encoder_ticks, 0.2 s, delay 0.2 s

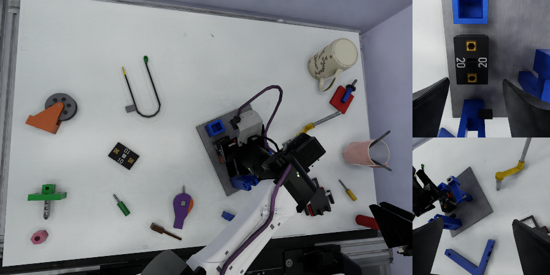R joints -33 33 53 -51 -40 12, 198 -297 267, 91 18 -38, -3 -86 -50, 82. L joints -52 129 119 -70 -30 -74, 333 -27 91, 48 20 -85, 41 -91 2, 65. Camera 297 199 700, 12 -23 -97, -2 -97 23
1673,2419,2655,1473,1590,2190,82,1461,3521,3399,1252,1710,1209,65

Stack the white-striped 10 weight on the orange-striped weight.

1673,2419,2655,1473,1590,2190,82,1459,3522,3411,1225,1711,1201,66
